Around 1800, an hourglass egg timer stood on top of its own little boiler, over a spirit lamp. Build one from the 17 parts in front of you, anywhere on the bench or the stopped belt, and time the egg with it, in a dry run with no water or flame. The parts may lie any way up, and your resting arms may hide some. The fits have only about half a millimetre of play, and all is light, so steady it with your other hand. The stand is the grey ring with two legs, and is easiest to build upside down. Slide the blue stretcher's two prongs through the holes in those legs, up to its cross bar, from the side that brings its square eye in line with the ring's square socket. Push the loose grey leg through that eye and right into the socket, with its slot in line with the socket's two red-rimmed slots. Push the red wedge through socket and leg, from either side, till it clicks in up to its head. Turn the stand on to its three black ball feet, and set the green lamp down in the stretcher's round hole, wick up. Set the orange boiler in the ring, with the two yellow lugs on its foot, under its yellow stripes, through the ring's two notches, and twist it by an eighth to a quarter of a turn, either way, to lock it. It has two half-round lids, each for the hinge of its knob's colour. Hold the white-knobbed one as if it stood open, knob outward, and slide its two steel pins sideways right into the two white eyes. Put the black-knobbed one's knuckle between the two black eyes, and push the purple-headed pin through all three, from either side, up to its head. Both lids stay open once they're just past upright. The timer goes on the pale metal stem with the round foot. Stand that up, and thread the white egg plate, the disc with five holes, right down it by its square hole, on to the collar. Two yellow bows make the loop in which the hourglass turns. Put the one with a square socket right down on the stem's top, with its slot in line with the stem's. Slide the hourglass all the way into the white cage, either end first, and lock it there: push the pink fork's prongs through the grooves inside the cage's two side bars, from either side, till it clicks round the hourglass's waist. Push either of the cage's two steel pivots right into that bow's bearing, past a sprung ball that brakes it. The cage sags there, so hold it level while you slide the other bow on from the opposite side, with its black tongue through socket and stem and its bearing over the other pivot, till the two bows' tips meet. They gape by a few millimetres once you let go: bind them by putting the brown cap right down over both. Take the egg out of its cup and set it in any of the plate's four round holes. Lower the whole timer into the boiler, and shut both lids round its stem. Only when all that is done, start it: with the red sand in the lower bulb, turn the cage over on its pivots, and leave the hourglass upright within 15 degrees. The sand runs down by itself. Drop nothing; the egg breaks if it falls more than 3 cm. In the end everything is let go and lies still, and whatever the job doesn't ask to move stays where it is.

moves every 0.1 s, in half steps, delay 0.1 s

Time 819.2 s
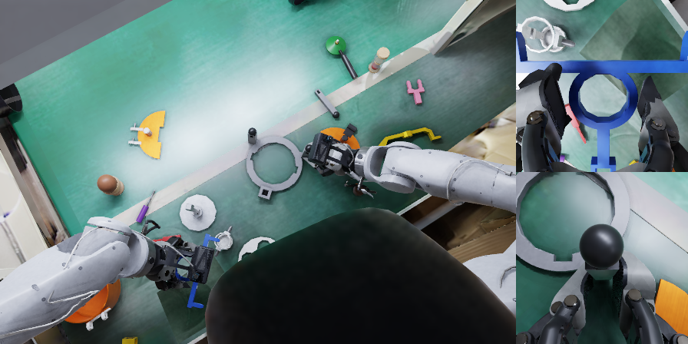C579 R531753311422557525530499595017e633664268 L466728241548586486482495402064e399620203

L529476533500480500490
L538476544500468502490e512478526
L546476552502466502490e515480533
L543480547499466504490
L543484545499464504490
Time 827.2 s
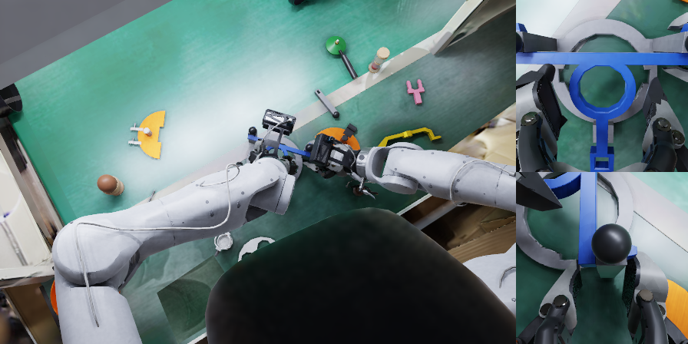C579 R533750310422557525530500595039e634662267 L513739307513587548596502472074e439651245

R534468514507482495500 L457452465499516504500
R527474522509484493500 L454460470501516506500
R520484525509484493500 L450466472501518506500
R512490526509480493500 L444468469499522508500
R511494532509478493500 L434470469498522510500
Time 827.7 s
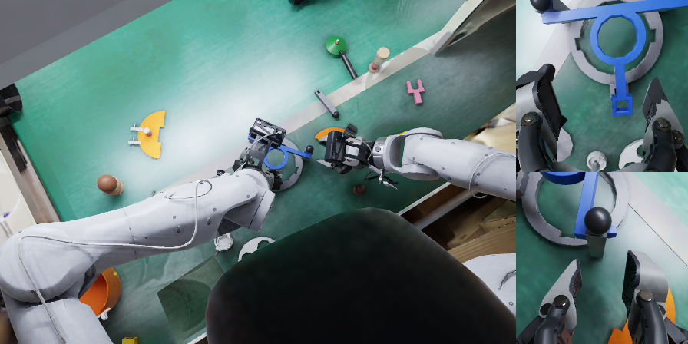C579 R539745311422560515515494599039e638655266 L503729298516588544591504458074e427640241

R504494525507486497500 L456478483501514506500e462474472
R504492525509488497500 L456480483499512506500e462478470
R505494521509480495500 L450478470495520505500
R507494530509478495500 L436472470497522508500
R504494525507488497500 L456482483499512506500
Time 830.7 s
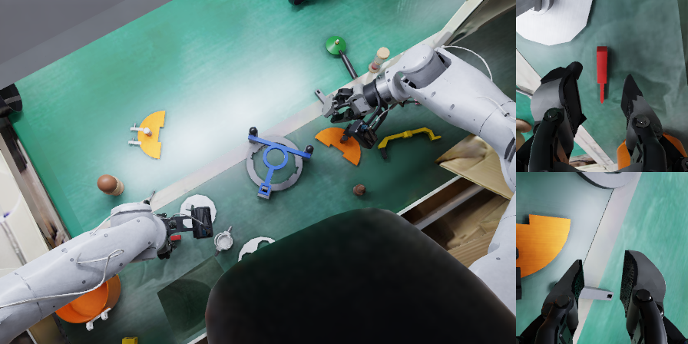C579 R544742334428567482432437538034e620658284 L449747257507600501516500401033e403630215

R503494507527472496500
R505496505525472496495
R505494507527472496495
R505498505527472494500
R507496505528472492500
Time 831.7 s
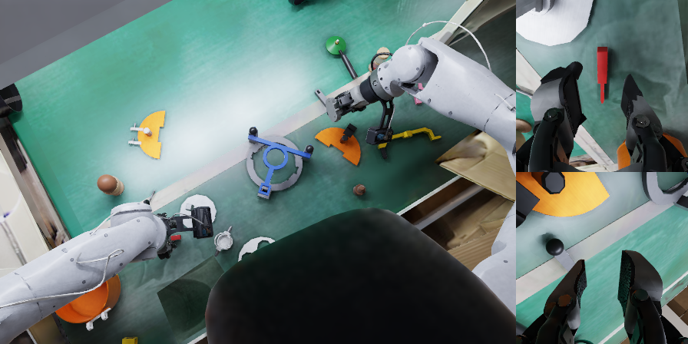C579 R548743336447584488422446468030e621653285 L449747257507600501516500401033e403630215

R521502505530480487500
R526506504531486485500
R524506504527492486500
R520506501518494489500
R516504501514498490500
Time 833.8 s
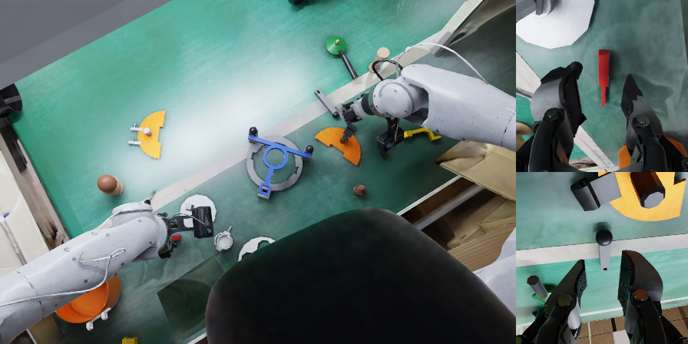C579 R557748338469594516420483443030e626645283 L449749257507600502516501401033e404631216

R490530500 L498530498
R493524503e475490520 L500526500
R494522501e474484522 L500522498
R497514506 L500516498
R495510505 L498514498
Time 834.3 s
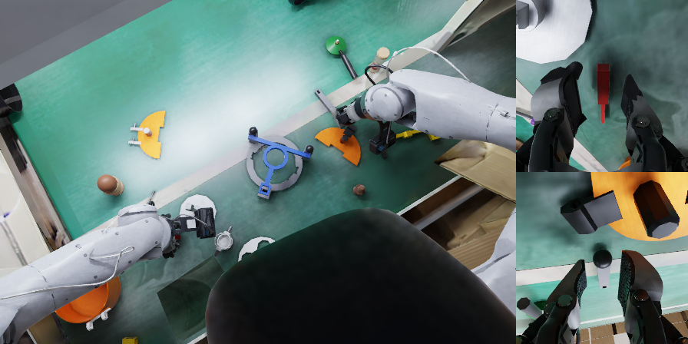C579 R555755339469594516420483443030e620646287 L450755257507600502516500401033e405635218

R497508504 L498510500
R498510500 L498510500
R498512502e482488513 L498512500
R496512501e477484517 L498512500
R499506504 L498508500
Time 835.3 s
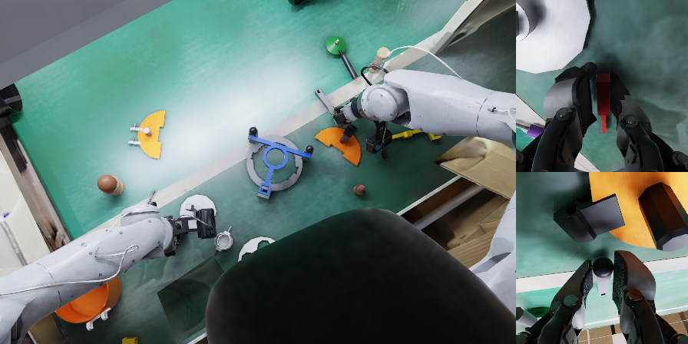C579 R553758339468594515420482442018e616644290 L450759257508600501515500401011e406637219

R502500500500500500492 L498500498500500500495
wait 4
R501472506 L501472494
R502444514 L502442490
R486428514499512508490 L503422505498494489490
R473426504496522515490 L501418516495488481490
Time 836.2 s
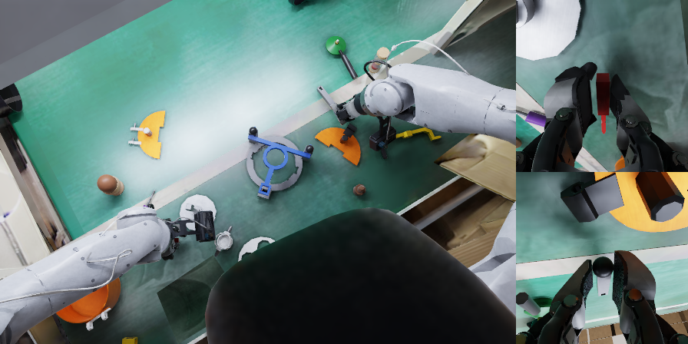C579 R554751340468594515419482444018e619642289 L450752255509600499516498401011e404634216

R467438489491526519490 L499424532494480477490
R470448485489530519490e523486485 L501430535490474474490e487486468
R470462483485530518490e516490488 L496436538490470476490e492492476
R475468482483530516490 L498440536489470478490
R475474482481530515490 L499448534486470484490
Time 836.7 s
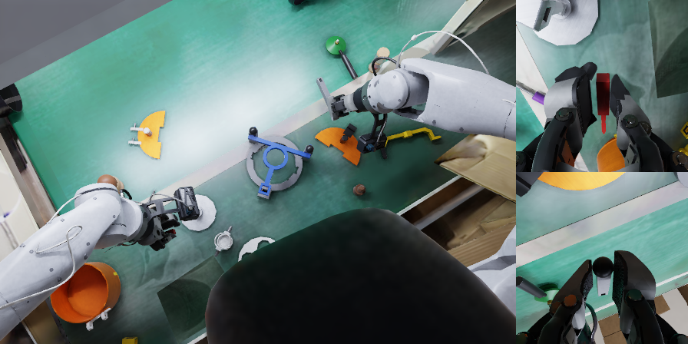C579 R547739337459590515412464469018e624638286 L451734260531595493534482408011e401627209

R475476480479528515490 L499452534486468488490
R477480480480530513490 L503456531485468490490
R477480480480530511490 L504460529485466490490
R473480476478528509490 L506468527485466494490
R473480476478528509490 L506472527485466496490
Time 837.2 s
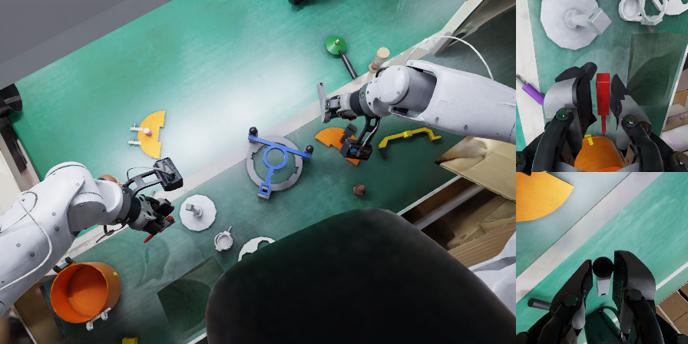C579 R541734332452587510412452502018e627639284 L452723266545589491557464426011e401624210

R472480475478528509490 L510472526486466498490e500502502
R474480474479530507490 L508474528486464500490e498504498
R470476473479530505490 L514476527488464498490
R468474471477530504490 L512480526488464500490
R464472470477528504490 L516480525490466500490
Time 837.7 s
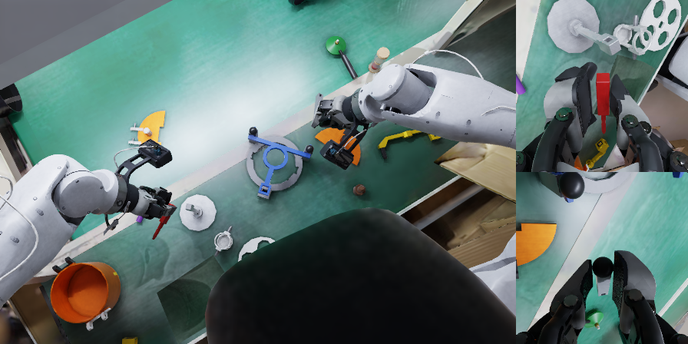C579 R535729325450586506421451537018e627640283 L454718272548587495577455454011e402623211

R463470468479528503490 L518480527491466503490
R459466465480530501490 L520484527491464503490
R456462459480530501490 L524484530493464503490
R452458458482528501490 L524486528495466503490
R450454456483526503490 L524486528495468503490e501508504
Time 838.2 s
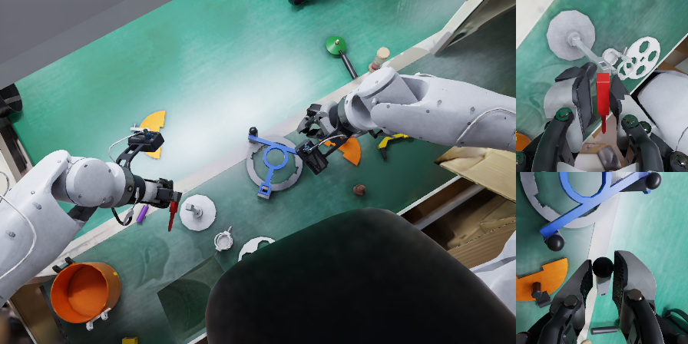C579 R527721317451587504437461567018e626640284 L458714279546589504588455488011e402622212

R464466470489516502490 L518490517497480504490e500510502
R466470470491518507490 L522494518498478502490
R459464463490528513490 L521498523497468504490
R459464455489528519490 L526498528497464506490
R468472459491526521490 L530500527497464506490
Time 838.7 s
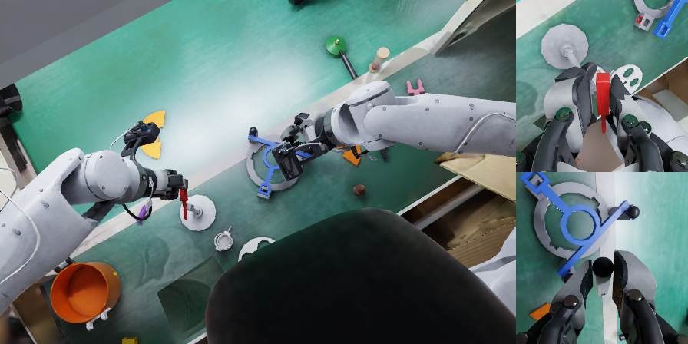C579 R517712308446584506458466584018e625640285 L462713285539591513590459515011e403624213

R478484462490526523490 L530506525499464506490
R480488462490526525490 L531510523499464506490
R483492465490526527490 L531516521497466506490
R485496465490524527490 L533520521497466506490
R491500468490524527490 L532528517497466506490
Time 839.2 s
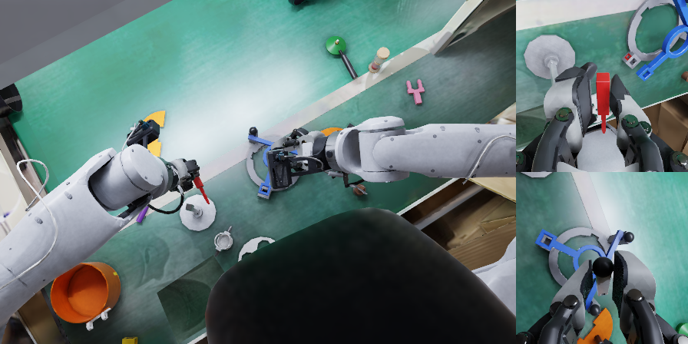C579 R510708300430570516488467594018e630642281 L467716292526594523582466547011e405628218

R491502470488524526490 L532534515497466506490
R493504468488522526490 L533542511493464507490
R493506468487522528490 L531548511491464507490e537530548
R493508470487522528490 L527556508489466508490
R493508470488522526490 L519562505488466510490
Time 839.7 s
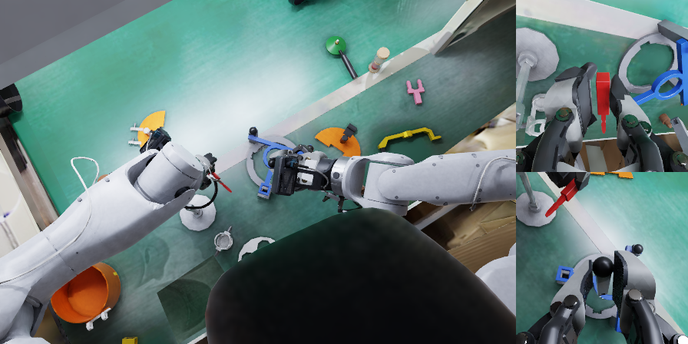C579 R508707295419552528517476596018e632646277 L472727295510597524563475573011e412639227

R491506468488522526490 L524568500485468508490
R489508466486520526490 L525570498485468508490e559518552
R494508475489510517490 L516544501491480505490e542490541
R495508479492508515490e497528491 L506540501491486507490
R494504487493512517490e495534491 L505546505489480506490
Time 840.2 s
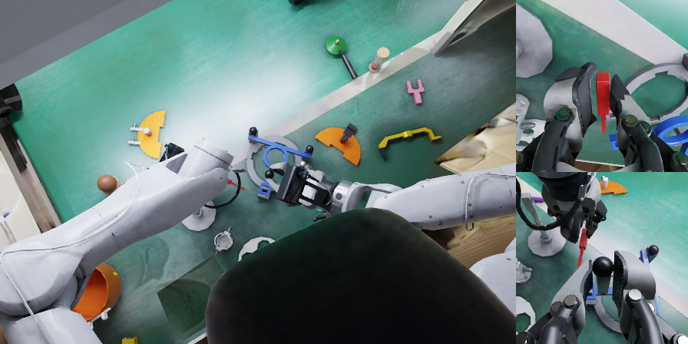C579 R506707290415537538537490592018e631653276 L476742295499599514544488589011e424646238

R495508481491512517490 L514550498487480504490
R496504487494508511490 L511530498493488503490e536490528
R497514491497504506490 L510522500496494501490e530480525
R496518497 L506518503497498504490
R496522497498502502490 L510520502498496502490
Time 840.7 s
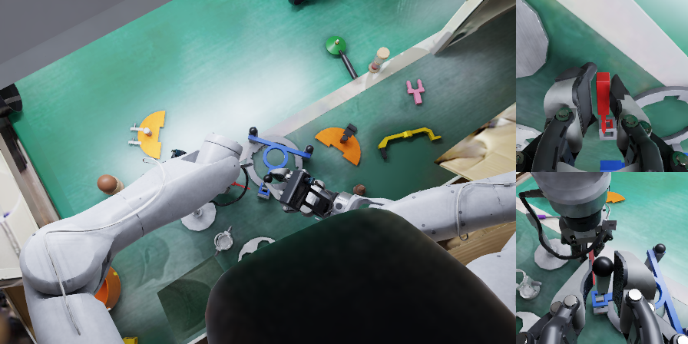C579 R505709287415530543544498590018e630658275 L478751294494600506533497594011e432647243

R496516497 L512518498498496500490
R497514495 L511514498498496500490e522490516
R498512498498500502490 L510512500e524484516
R498510498 L505508505500498502490
R498510498500502502490 L506508503
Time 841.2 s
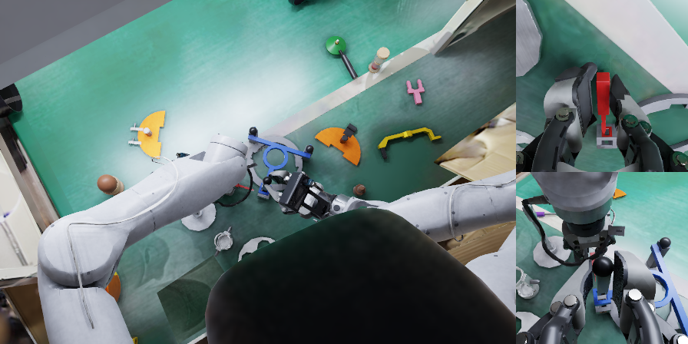C579 R505713287415529544545499589018e629661275 L480755293494600503530499595011e437646246

R496508497 L508510501498498502490
R496508497 L506508499e519494511
R498504498 L506504501e513490508
L501498504
L503498505
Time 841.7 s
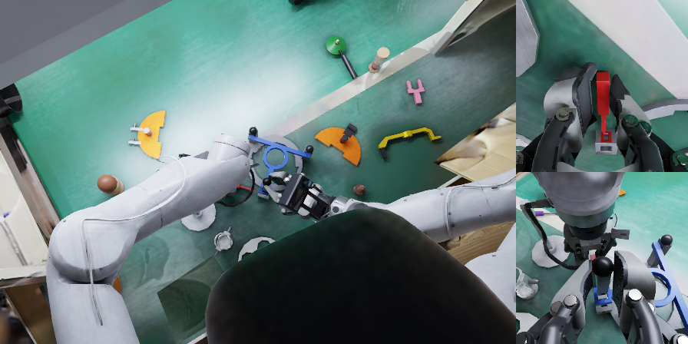C579 R505715287415529544546499589018e628662275 L481757293492600502529500596011e440646247

L504498503
L504498503
L502498502
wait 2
R498500502
R498502500501502496490
R498502500501504494490
R494498497503502496490
R494502497503502494490
R496502497501502494490
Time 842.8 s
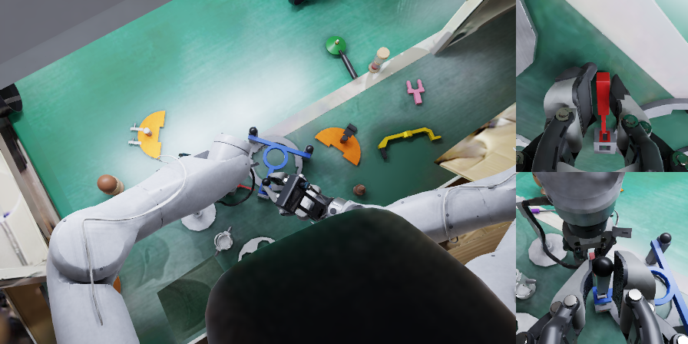C579 R505715287417531546548497588018e627663275 L481757293493600502529500596011e440646247

R496504497
R498510500
R500516502e502514490
R502518500e502516488
R502514500
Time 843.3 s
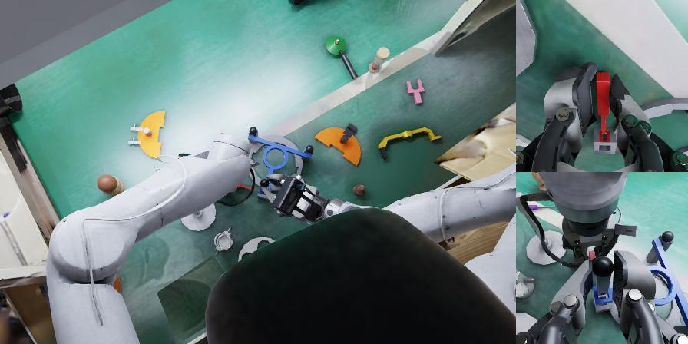C579 R504717286418532547548496588018e626665275 L481757293493600502529500596011e440646247

R500514500
R500514502
R500514502
R500514500
R500516500
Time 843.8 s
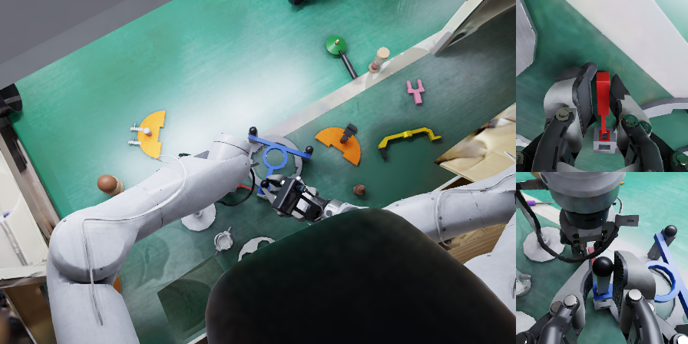C579 R504720287418532547548496588018e625666274 L481757293493600502529500596011e440646247

R502516500e502512488
R502516500e502514486
R502518500
R502518502
R504520501
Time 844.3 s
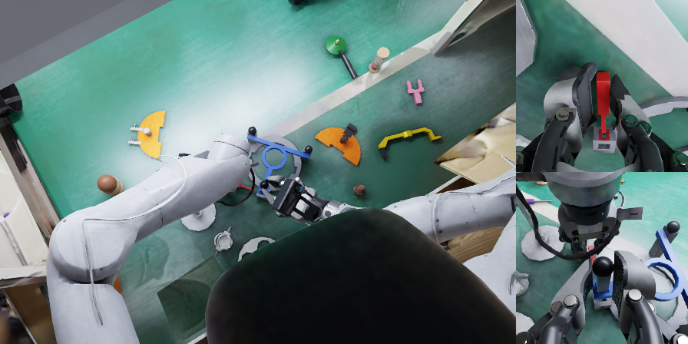C579 R504723287417532547548496588018e625669273 L481757293493600502529500596011e440646247

R502516500
R502516500
R500516500
R500518500
R500516500
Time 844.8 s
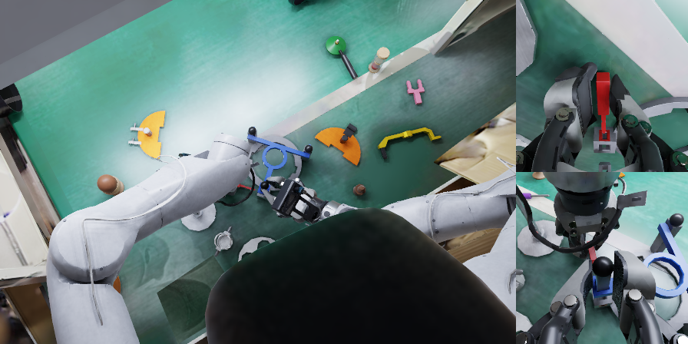C579 R504727287418532547548496587018e625670272 L481757293493600502529500596011e440646247

R502510500e502510490
R502506500e504506490
R502504500
hold
hold
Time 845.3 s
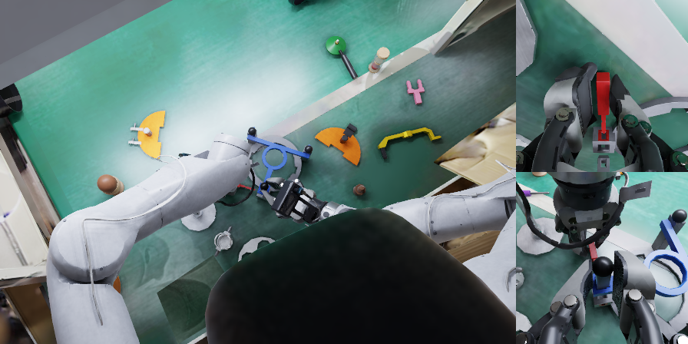C579 R504728286418532547548496588018e625671271 L481757293493600502529500596011e440646247

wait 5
R500502502
R500506502498496500490
R500512500
R502514502
R502518502
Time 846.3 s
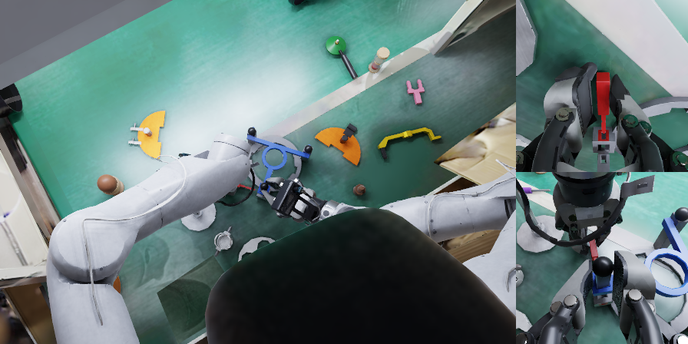C579 R504730287417533545547496588018e625671271 L481757293493600502529500596011e440646247

R500516500
R500514498
R500514498
R498516498
R500518498
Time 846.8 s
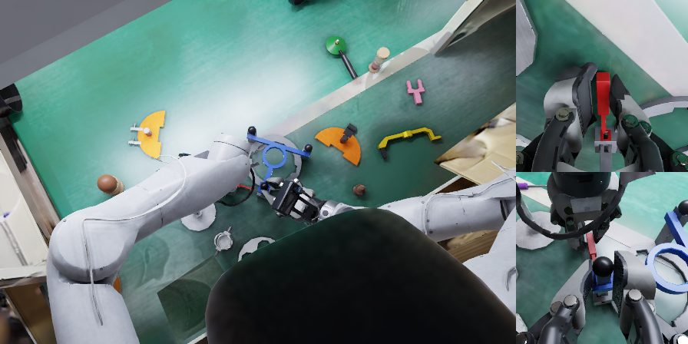C579 R504732287417532546547496588018e624673271 L481757293493600502529500596011e440646247

R503522496
R503518496
R501516496
R501510496e502508490
R501508496e502506490
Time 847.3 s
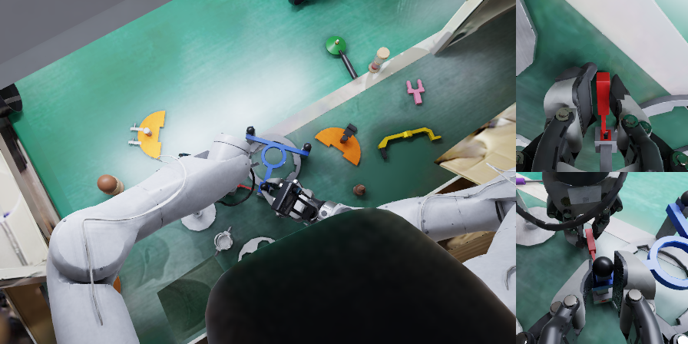C579 R504735287417532546547496588018e623674271 L481757293493600502529500596011e440646247

R503508496
R503508496
R503508496
R503506496
R503506496
R503506496
R503506496498500500514
R503506496498500500513
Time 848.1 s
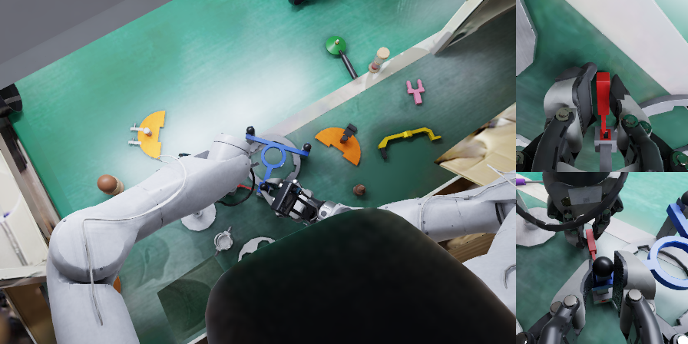C579 R504736287417532546547496588019e623675270 L481757293493600502529500596011e440646247

R502506498498500500509
hold
hold
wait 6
R499470504
R499444506502500498500
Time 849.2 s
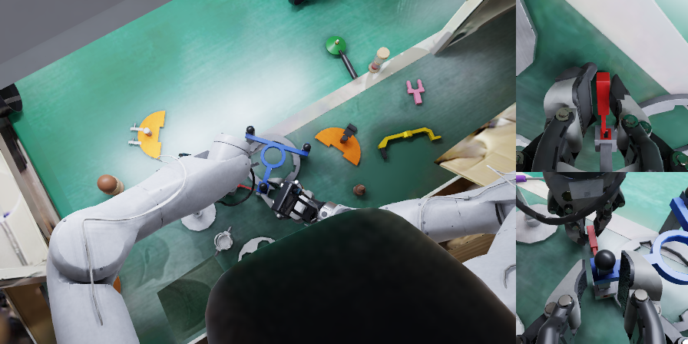C579 R504736287417533545547497588029e624674270 L481757293493600502529500596011e440646247

R514440527494494497500
R530454543486488496500
R536468552491492494500
R529476557491490494500
R527482563485486494500
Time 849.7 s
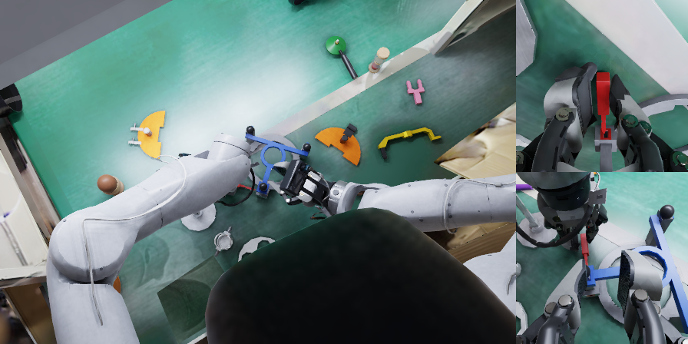C579 R508726293415540535540504592029e631663271 L481757293493600502529500596011e440646247

R529480575489490494500
R512482577495488495506
R494486576496484497506
R486484579498486498500
R493482570498478500500
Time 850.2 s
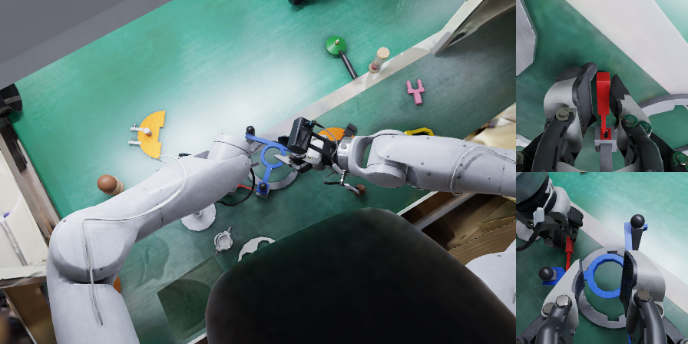C579 R511723309413546518527513596034e632656274 L481757293493600502529500596011e440646247

R501478561497468504500
R535482550497468504505
R557486533496468501505e495498505
R572508515497480495500e509496491
R570522505501494494500
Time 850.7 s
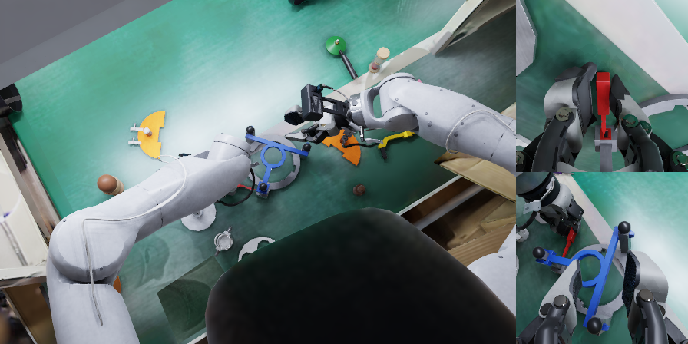C579 R518718319411544491498517598039e628655278 L481757293493600502529500596011e440646247

R569528489501496494500
R561540483504506490500
R552554478508518487500
R539550470506516489500
R525546470506516491500
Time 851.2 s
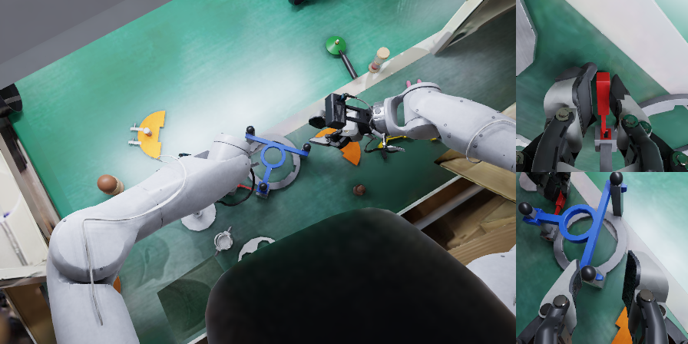C579 R532727317414551498505512599039e634653272 L481757293493600502529500596011e440646247

R514542478509520491500
R510540473507516493500
R505524479503508496500
R504520485503508496500
R504520488505510497500
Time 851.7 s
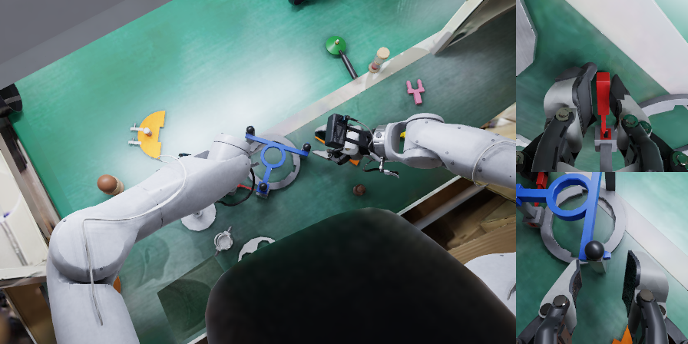C579 R535735314417555513519505598039e638652268 L481757293493600502529500596011e440646247

R505522483503508496500
R504520485503506496500
R504516488503506496500
R504516488503506496500
R504516486503506496500
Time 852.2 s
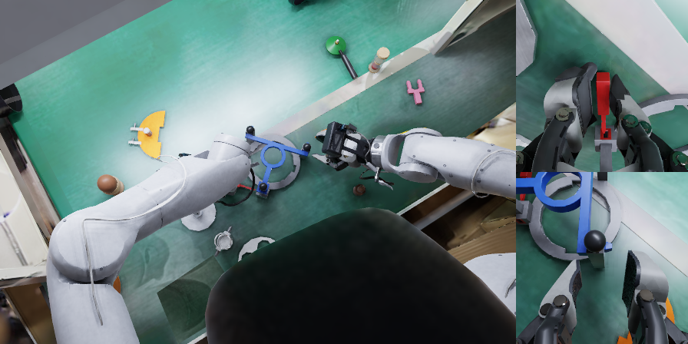C579 R536739312420556522527501596039e638652267 L481757293493600502529500596011e440646247

R502514488
R500508490
R499504496
R501502496
R501502496
R501502496
R501502496
hold
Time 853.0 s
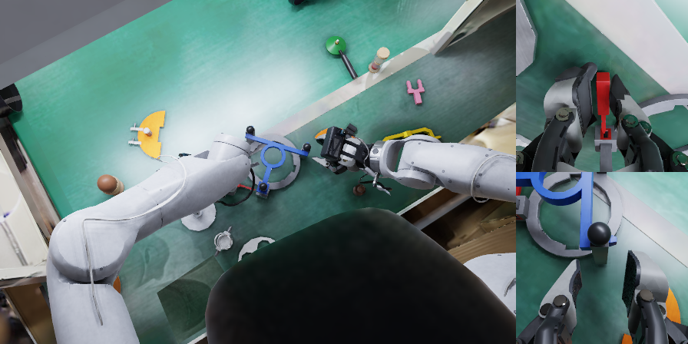C579 R536741311421557524529500596039e638653267 L481757293493600502529500596011e440646247

hold
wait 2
R489520502
R479536505
R477538502498502500500
R479530503
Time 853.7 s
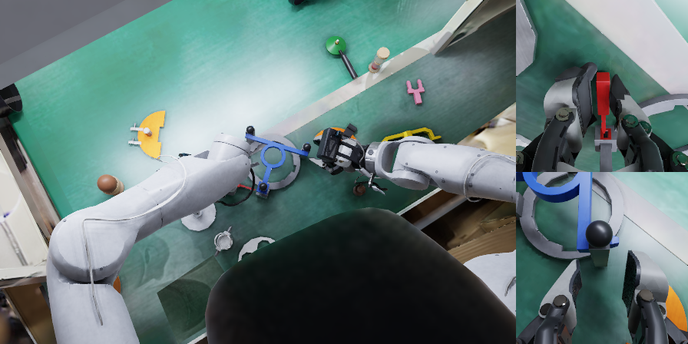C579 R534745311422557524529499596039e636656269 L481757293493600502529500596011e440646247

R484526501
R486522502
R489518502
R489514502
R494510501
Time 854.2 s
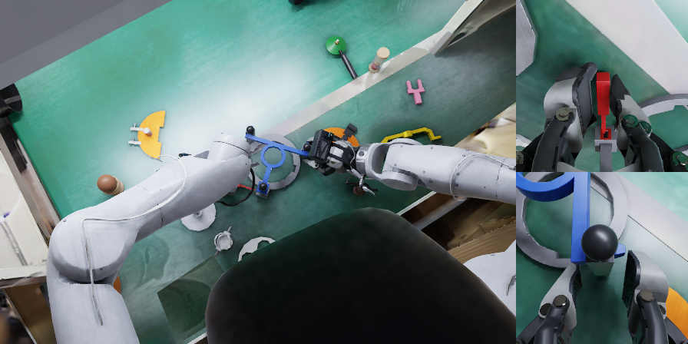C579 R531751312422557525530500595039e632660271 L481757293493600502529500596011e440646247

R494510501
R493512503
R489514502
R492508501500500500469
R496504499500500500469
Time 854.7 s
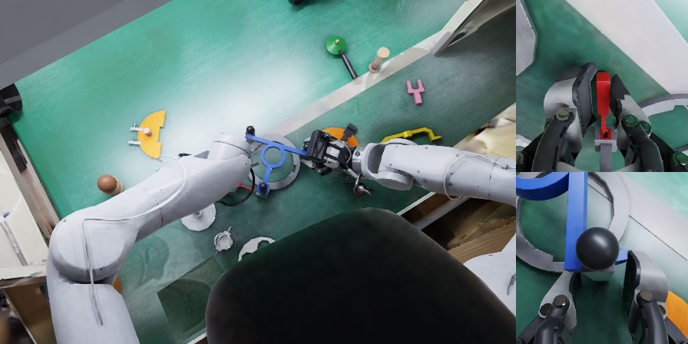C579 R530753313422557525530500595034e631662271 L481757293493600502529500596011e440646247

R500502500500500500480
R500502500500500500492
R500502500500500500492
R500502500500500500492
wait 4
L502498502502498498490
L503498505
L506498501502500498490
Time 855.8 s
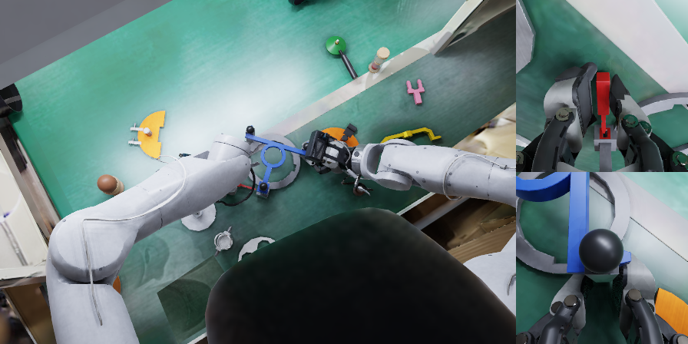C579 R529753313422557525530500595017e630663271 L482757294493600503529499596011e440646247

L510498500
L509500497e511488508
L511500498e513486508
L509498497
L511500498
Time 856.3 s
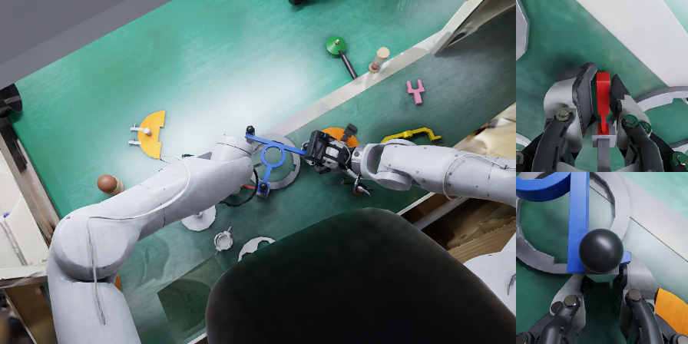C579 R529753313422557525530500595017e630663271 L484757293494600504528498596011e441644248

L513500496
L515500496
L517500497
L515500496
L515500496e513492506
